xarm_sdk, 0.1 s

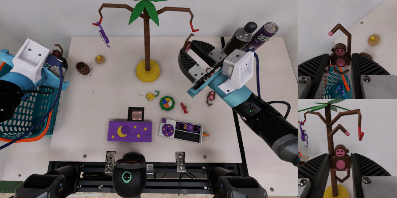R 372 -130 263, 76 65 1, 65 -76 1, 30. L 388 285 201, 82 1 -57, -36 -78 -51, 30. Camera 140 -27 583, 28 1 -96, 1 -100 -1
right.set_servo_cartesian([372.3, -130.3, 263.3, 54.1, -89.5, 166.7])
right.set_gripper_position(275)
left.set_servo_cartesian([388.2, 284.5, 200.8, -138.1, -39.6, -54.2])
left.set_gripper_position(272)

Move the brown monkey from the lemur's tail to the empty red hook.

right.set_servo_cartesian([381.8, -127.3, 263.9, 78.5, -89.6, 142.3])
right.set_gripper_position(230)
left.set_servo_cartesian([388.2, 284.5, 200.8, -138.1, -39.5, -54.3])
left.set_gripper_position(235)
